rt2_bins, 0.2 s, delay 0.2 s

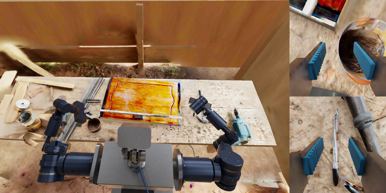R 559 -443 58, 38 -16 -91, -36 -93 1, 36. L 415 425 77, 15 -39 -91, -93 -37 1, 40. Camera -130 -48 1226, 55 4 -83, 5 -100 -1

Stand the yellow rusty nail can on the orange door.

0 128 128 128 128 128 128 155 129 127 122 128 128 129 145
